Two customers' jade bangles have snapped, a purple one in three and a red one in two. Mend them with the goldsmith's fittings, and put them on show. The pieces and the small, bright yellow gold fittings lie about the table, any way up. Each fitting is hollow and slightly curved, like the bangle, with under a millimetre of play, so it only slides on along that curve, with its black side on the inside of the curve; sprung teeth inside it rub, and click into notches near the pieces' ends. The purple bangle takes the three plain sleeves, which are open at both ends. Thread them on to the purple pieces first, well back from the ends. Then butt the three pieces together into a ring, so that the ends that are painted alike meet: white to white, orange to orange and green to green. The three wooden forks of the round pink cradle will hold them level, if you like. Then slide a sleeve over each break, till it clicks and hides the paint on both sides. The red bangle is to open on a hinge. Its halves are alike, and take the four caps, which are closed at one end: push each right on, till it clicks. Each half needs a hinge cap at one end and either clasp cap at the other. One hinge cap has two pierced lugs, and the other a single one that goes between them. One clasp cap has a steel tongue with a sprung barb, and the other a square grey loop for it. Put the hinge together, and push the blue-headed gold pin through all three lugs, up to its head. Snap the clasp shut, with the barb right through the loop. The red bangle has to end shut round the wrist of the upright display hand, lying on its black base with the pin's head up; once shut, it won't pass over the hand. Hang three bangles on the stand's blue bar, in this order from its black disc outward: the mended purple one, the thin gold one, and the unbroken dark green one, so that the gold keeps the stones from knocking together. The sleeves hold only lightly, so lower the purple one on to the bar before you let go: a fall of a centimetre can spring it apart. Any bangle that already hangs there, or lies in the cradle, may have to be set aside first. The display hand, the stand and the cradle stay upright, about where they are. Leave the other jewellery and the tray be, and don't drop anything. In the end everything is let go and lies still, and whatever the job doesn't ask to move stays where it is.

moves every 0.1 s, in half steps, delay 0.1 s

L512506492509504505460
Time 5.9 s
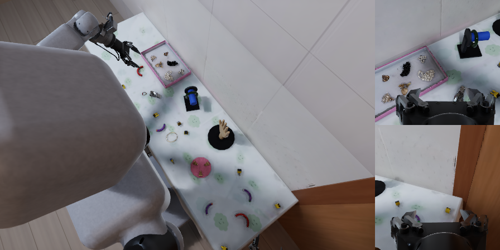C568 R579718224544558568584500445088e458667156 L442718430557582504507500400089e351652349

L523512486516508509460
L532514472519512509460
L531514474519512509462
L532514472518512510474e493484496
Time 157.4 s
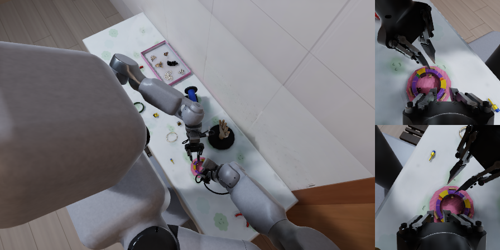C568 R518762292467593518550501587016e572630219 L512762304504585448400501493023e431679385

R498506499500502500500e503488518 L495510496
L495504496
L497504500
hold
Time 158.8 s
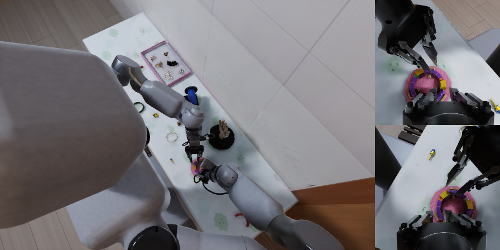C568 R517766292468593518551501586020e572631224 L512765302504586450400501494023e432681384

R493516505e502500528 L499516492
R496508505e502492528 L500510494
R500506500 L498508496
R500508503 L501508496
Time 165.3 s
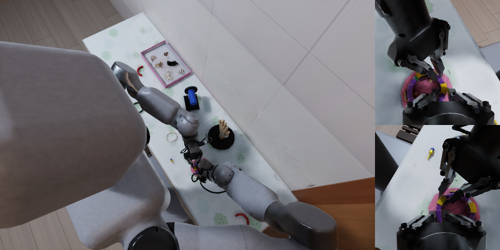C568 R515770294468593519551500586009e572630233 L513769298512587452403499475015e428685381

L505496491
L505496491
L505496491
L505496491
L505496491
L504498493
L502498494498488499490
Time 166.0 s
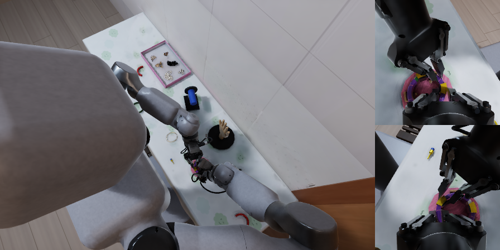C568 R515770294468593518551501586009e572630233 L513769297512587452403500475015e427686380

L501496493498474499490
L500496494498480499490
L500496494498492499490
L500496497500496500490
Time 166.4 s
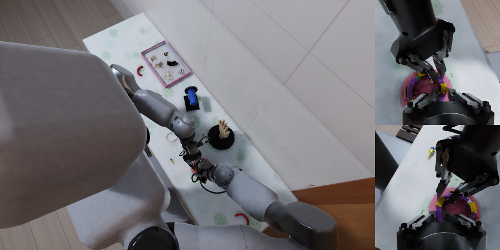C568 R515770294468593518551501586009e572630234 L514769297519586453407500463015e424688379

Re500492516 L500496497500494500490
R499500502e498490517
R499502502 L500498497
hold
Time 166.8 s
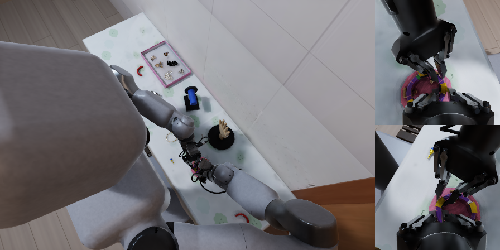C568 R515770294468593518551501586009e572629235 L514769296520587454408500460015e422688378

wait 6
L500498500498494499490
L499498502498488499490
L497498500500492500490
hold
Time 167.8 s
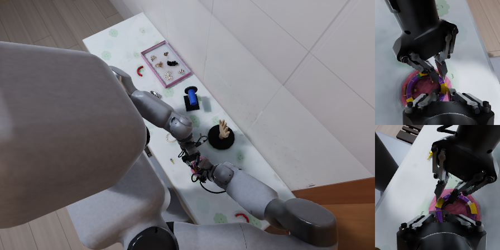C568 R515770294467593519551501586009e572629235 L513769297523586455411500455015e420688377

R503502497
R503502497
R503502497
R503502497
R504502498
R504502498
R504502498 L500500503
R504502498 L499502504
R504502498 L498502506
R504502498 L498502509
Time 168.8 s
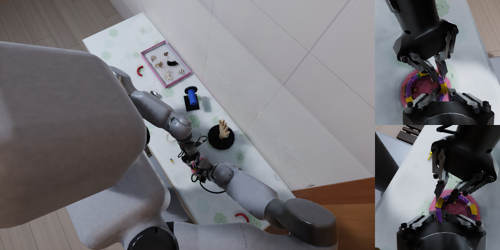C568 R514770294467593519551501586009e572629235 L513769297523586455410500456015e420688377

R505502497 L498502509
R504504495 L498504506
R505504494 L499504504
R505504494 L499504504
R505504494 L499504504
R505504494 L498504506
R505504494 L499504504
R505504494 L499504504
R505504494 L498506509
R505504494 L496508510
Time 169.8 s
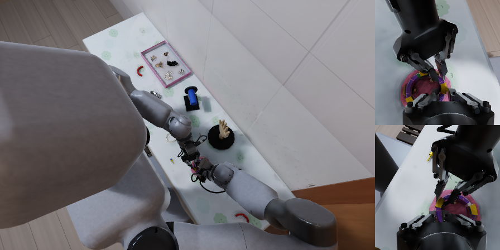C568 R514770294467592519551500586009e572629236 L513769297523586454410500456015e419688378

R505504494 L495508515
R505504494 L493508518
R508504494 L494510516
R507504492 L495510515
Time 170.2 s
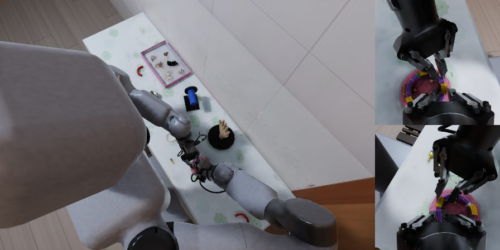C568 R514770295467592520551500586009e572629236 L512768298523586454410500456015e419688378

R507504492 L496510510
R507504492 L496510510
R507504492 L496510510
R507504492 L496510510
R507504492 L496510510
R505504494 L496508510
R505504494 L496508510
R505504494 L498506509
R504504495 L498506509
R504504495 L496508507
R504504495 L496506507
R504504495 L498506509
R504504495 L498506509
R504502495 L496506507
R504502495 L496506507
R504504495 L498506509
R504504495 L498506509
R504502495 L496506507
R504504495 L496506507
R505504494 L498506509
R504502495 L498506509
R504504495 L496506507
R505504494 L496508507
R504502495 L498506509
R504502495 L499506504
R504504495 L500506500
R504504495 L501504498
R504502495 L500504500
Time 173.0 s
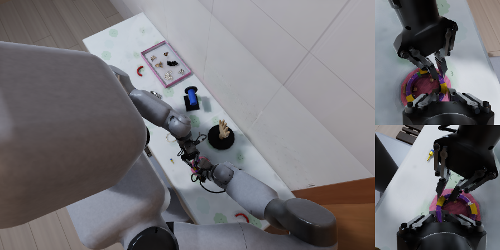C568 R515770294468593519551500586009e572629236 L513769298523586454411500455015e419688378

R501502496
R501502496
R501502496
R501502496
R501502496
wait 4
L501500496500508500490
L502500494500516500490
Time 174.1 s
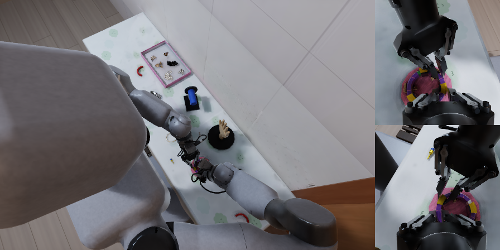C568 R515771294468593519551501586009e572629236 L513769298522586454410500457015e420688378

L504500493500510500490
L505500491
R499498504 L504498493
R500498503 L502498494
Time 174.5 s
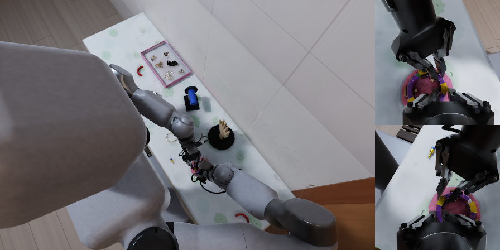C568 R515771293468593518551501586009e572629235 L513770297520586454408500461015e423688378

R499498502 L501498496
L501498496
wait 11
R500498503500500500514 L500498500500500500514
R500498503500500500508 L500498500500500500508
R500500503500500500505 L500500500500500500506
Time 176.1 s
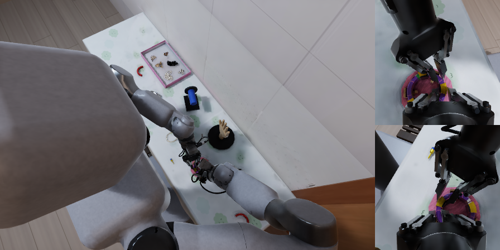C568 R515770294468593519551501586017e572628235 L513769296520586453408500461022e423688378

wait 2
L499502504
R510474495 L494480516
R520446489 L491458526
R525442498502498504500 L495444530504506501500
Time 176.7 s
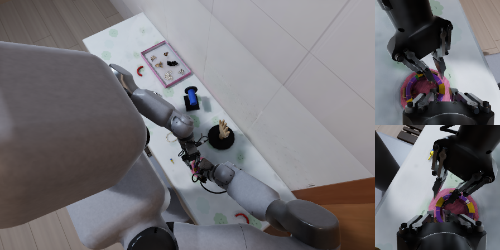C568 R517765293468593519551500586016e572625233 L512765298519586453408499462022e423686380

R519452509503494508500 L499444523507512501500
R524478518505494510500 L503466515511520499500
R527498524505494510500 L501492511516526500500
R530508526505492510500 L502502507516528500500
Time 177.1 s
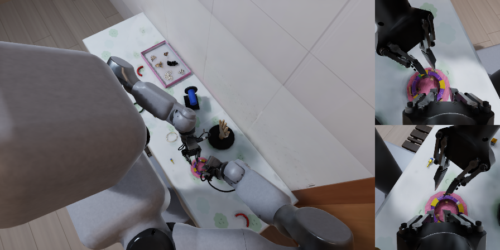C568 R520759296459589520547501588016e572620230 L511758300512589457403501475022e429680384

R528508529506492511500 L504504511516526503500
R529508528508492509500 L502504513516526503500
R527508526506492511500 L506502511517526502500
R518506516503496505500 L502504510510516501500
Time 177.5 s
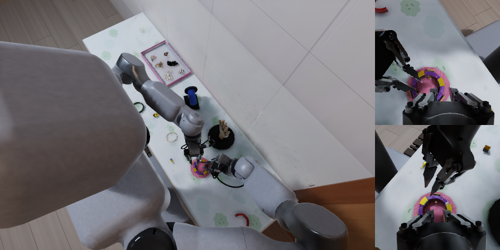C568 R524759302450584521540501592016e572624233 L511759302503594466400501494022e440677386

R519508514502498504500 L503502508507514501500
R514504515503496508500 L499506513510514504500
R518506516503496505500 L503502508510514501500
R513506509 L502502507507510501500
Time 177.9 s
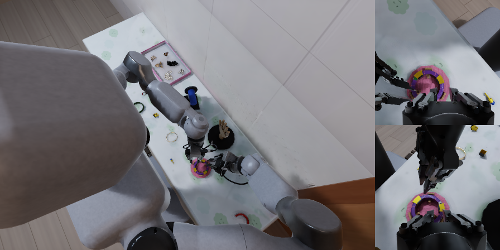C568 R527760305446581522538500593016e572626235 L512759302499596470400501505022e446675386

R505508507502498501500 L500508506504506501500
R502510504 L503512505
R500512503500500503500 L500512506503502500500
R500510503 L502512504
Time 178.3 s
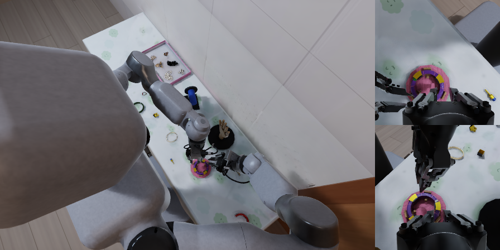C568 R527762307444580523537499593016e572629236 L512760302498596472400501508022e449675385

R500512503500498503500 L500512503502502501500
R500510503 L499512504
R502508501e498498514 L499508504
Re499494510 L499504504
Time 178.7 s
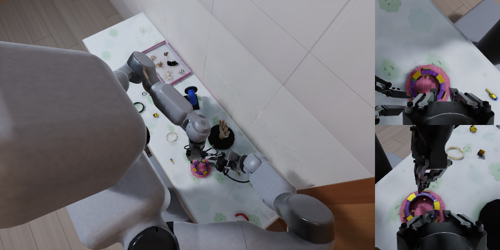C568 R527763308443579523536499593016e572630238 L512762302498596473400500510022e449675385

R503502497 L499504504
R504502495 L499504504
R504502495 L499504504
R504502495 L500502506
R503502497 L500502506
R503502497 L500502503
R503502497 L500502503
R503502497 L500502503
R503502497 L500502503
L500502503
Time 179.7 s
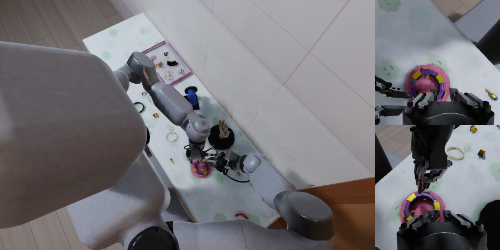C568 R527763307443579522536500593016e572630239 L512762302498596473400500509022e449675385

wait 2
R496510502498498499506 L500512500502498501500
R489520504498494496506 L500522497500496500500
R486514501498494499505 L500516497
R486512501 L497512497
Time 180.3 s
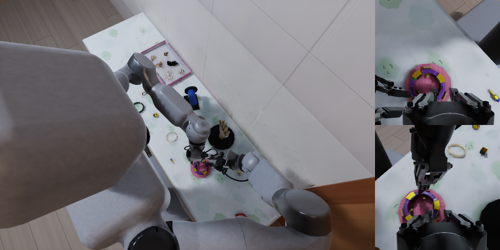C568 R526766308444580520534500594022e571631241 L512765302498596473400500508022e449677384

R489516501 L501514498501498498500
R485516503500498500500e495502527 L500516497
R490508502e496494526 L498510496
R493504502 L501506498
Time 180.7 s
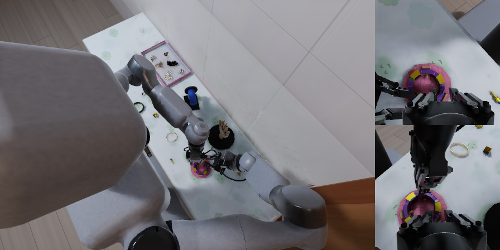C568 R524768308444580520533500594022e571632244 L512767302498596474400500507022e449678383

R493506502 L503508497e494514492
R490510502 L501510496e492516491
R490510502 L500508494
R490510502e496500520 L503506497
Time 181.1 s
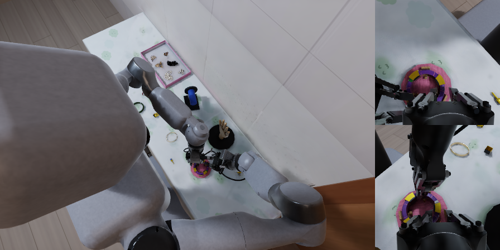C568 R524770308444580520533500594022e570632246 L511769301498596474400500507022e448680382

R493506502e496496523 L503504500
R496502499
hold
hold
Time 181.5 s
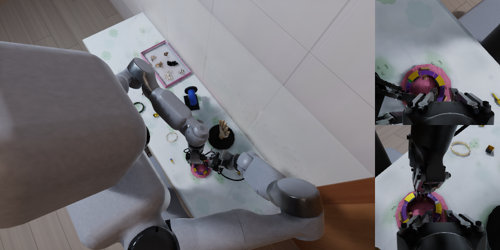C568 R523771308444580520533500594022e570632248 L511770301498596474400500507022e448680381

hold
hold
R499500502500500500478 L502500501500498500478
R499500502500500500478 L502500501500498500478
R499500502500500500486 L500500500500500500487
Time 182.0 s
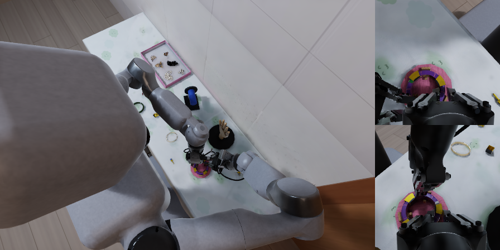C568 R523771308444580520533500594015e570632249 L512770301499596473400500507009e448680381

R500500500500500500486 L500500500500500500492
R500500500500500500486 L500500500500500500492
L500500500500500500492
R500498500 L500496500
R500496500 L500494500
L500494500
L500494500
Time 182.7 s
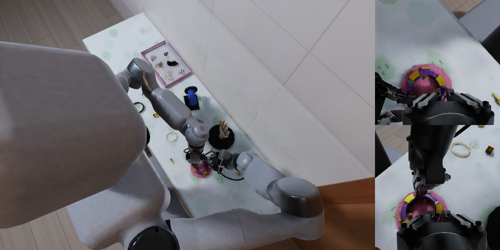C568 R523770309444580520533500594015e570632249 L512770301499596473400500506009e448680381

L500496500
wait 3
R499500502499496502490
R500500503499492502490
R498502506500484500490
R495502506502478501490
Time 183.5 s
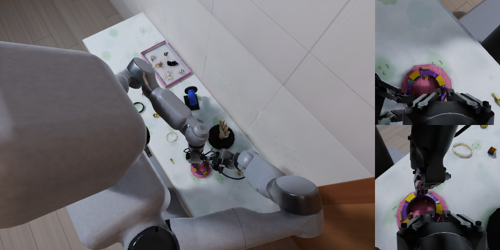C568 R523770308442580515527501596015e569632251 L512769301499596473400500507009e448680382

R493500508502478501490
R495500506501480498490
R492500506501486498490
R489500504500494500490
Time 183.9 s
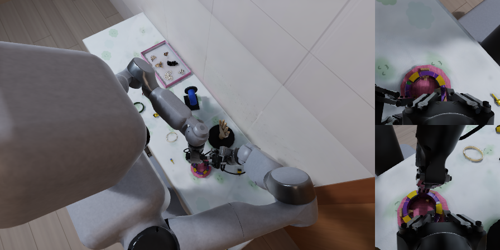C568 R522770308441580508514501599015e568632256 L511769301498596473400500507009e448680382

R486500504
R485500503502496501490
R486498501
R486498501e501508496
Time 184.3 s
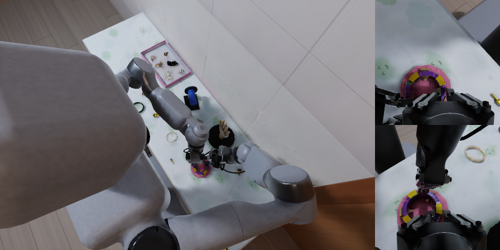C568 R522771309442581507513500599015e568633256 L511769301498596473400500507009e448680382

R486498501
R486498501
R486498501
R486498501
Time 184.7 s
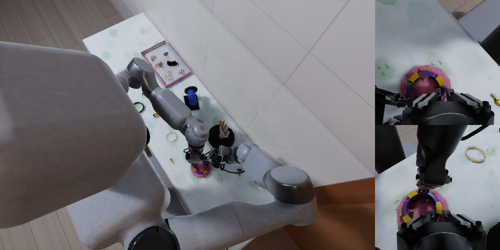C568 R522771309442581507512500599015e568633255 L511769301498596473400500507009e448680382

R487498502
R487498502
R493494502500510503490
R499492502500518503490
R502492501500516503490
R499496502502498501490
R495498503502484501490
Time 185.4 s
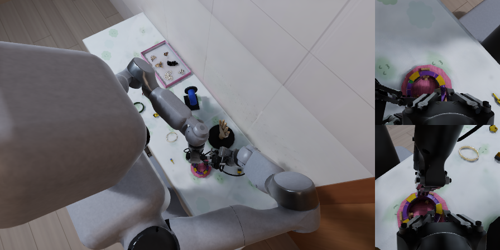C568 R522770309441580512520500598015e569633253 L512769301499596473400501507009e448680382

R492498503500484500490
R490498502500490500490
R490498502502494501490
R490498502
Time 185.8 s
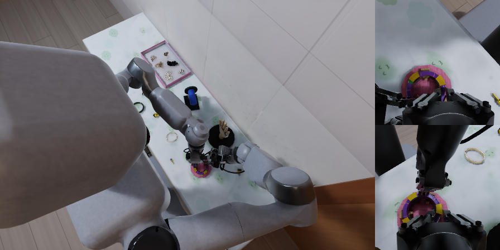C568 R521770309441580507512500599015e568633255 L512769301499596473400500507009e448680382

R489498501
R487498499499496502490
R487498499
R492498501
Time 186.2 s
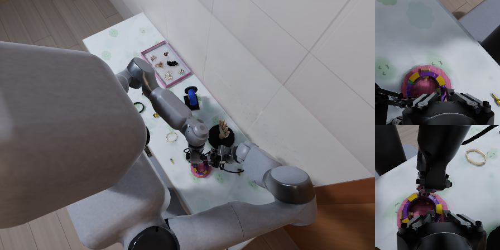C568 R520770309441580506511501599015e568633256 L512769301499596473400500507009e448680382

R494498500e501504493
R494498500e501504493
R494498500
R494498500
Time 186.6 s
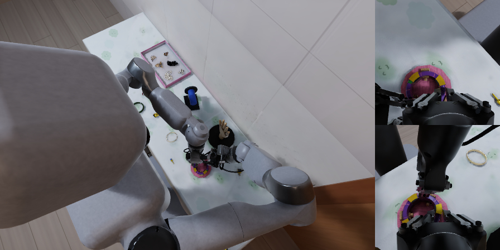C568 R520770309441580506511501599015e568633256 L512769301499596473400500507009e448680382

R494498500
R494498500
R494498500502486501490
R496498502502474501490
R495498503500480500490
R495500503500492500490
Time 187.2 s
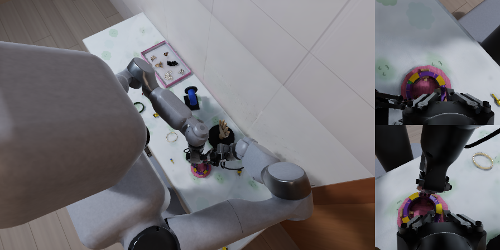C568 R519770309440580499499501600015e567634258 L512769300498596473400500507009e448680382

R497500503502494501490e502514491
R497498503502494501490e502516489
R497500503
R497502503 L502504501e492510493
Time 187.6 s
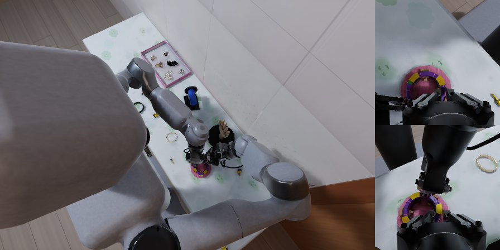C568 R519770309440580497496500600015e567636258 L512769300498596473400500507009e448680381

Le492510493
hold
hold
hold
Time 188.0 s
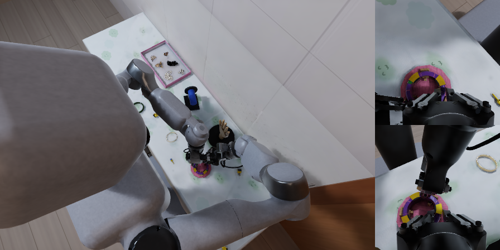C568 R519770309440580497496500600015e567636258 L512769300499596473400500507009e447681381

hold
R499498502500500500514 L502500501500500500514
R499498502500500500508 L502500501500500500508
R502500501500500500506 L500500500500500500505
R510504501 L498498496
R511504499 L498498496
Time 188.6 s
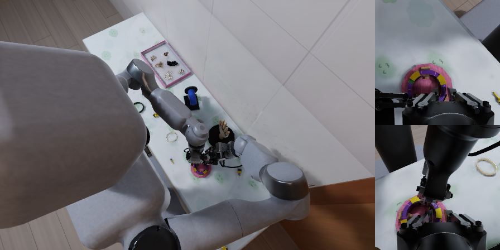C568 R518769309439579497495500600022e567636258 L512770301499597474400501506016e447681381

R510504498 L498498496
R527480499 L497498495
R544454501 L497498495
R546462505 L498498496
R532468491502496489500 L497470503
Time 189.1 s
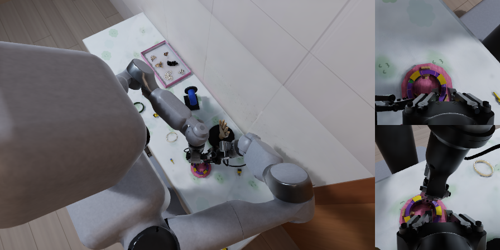C568 R522763310439579497495500600022e568631256 L512770301499597474400501506016e447681382

R524460476504492483500e513452458 L498442511
R525466468508488478500e512450452 L503440521494498500500
R516482466508486478500 L502456525490496499500
R512492465508484472500 L508472528487492499500
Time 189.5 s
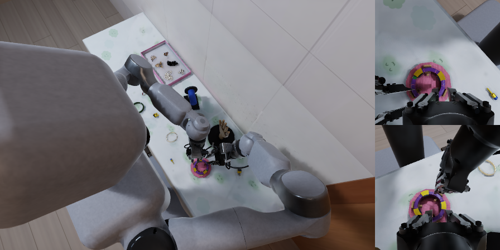C568 R526757304450587497486496599022e569622250 L512760305499596471400500505016e445677384

R514496462509482468500 L514480523484492500500
R506496466511480469500 L524490515484492500500
R505498467511480469500 L528496511486490501500
R505498470509480471500 L531500501486490501500
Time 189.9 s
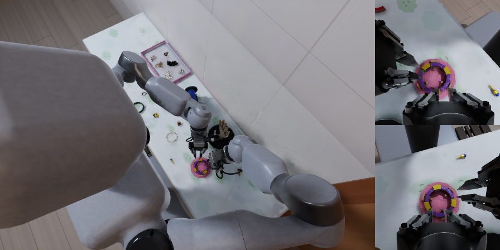C568 R527756299472596499470493595022e569614248 L517757309501592461400501499016e441676386

R502500473509482471500 L532504496486492501500e510502498
R501502477511482469500 L530506489489494501500e517502496
R497502476512480471500 L529508491492494501500
R496504480512480471500 L526510483492496501500
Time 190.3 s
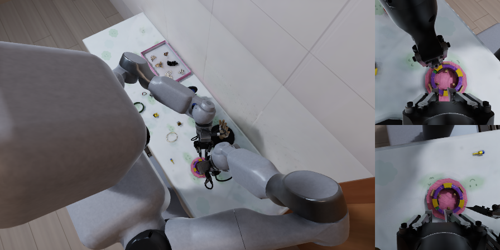C568 R527757295493600505455493589022e567610251 L524758308504588453400501494016e442678385

R494506482511480469500 L525512480493496502500
R496504489504488483500 L513508485
R494508489503490484500e502528513 L505512488
R503512500508488478500e503540515 L504518490
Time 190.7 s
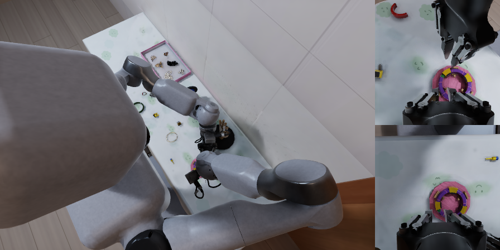C568 R527757293510599511445496583022e566611257 L528760306504587451400500492016e445680383

R483512498506488484500 L502518486497500500500
R494512500505494488500 L498510490
R504512498504498493500e509536487 L495504493
R510512498e515540471 L497500495
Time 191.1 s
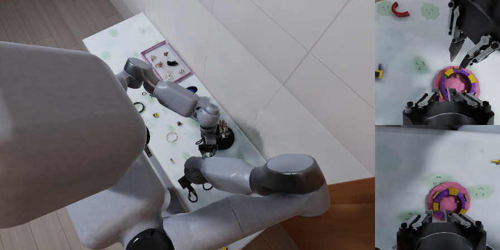C568 R524760293517597515439498579022e566617261 L529762305505587451400501491016e446681382

R506512502501500496500 L495500493
R508510507502498494500 L495502496
R507510504502500494500e509536481 L495502496
R510510501e513540466 L497500497
